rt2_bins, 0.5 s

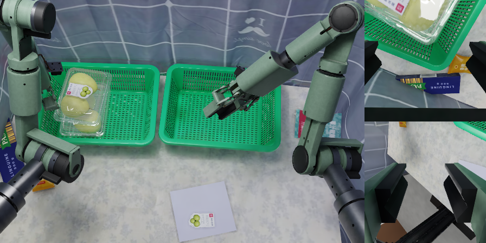R 447 -104 320, -25 66 -71, 24 -67 -71, 34. L 530 312 232, 2 1 -100, -92 -38 -2, 73. Camera 17 -39 1180, 42 1 -91, 3 -100 0

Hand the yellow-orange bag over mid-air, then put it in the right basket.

0 128 128 128 128 128 128 136 128 127 123 129 126 134 1
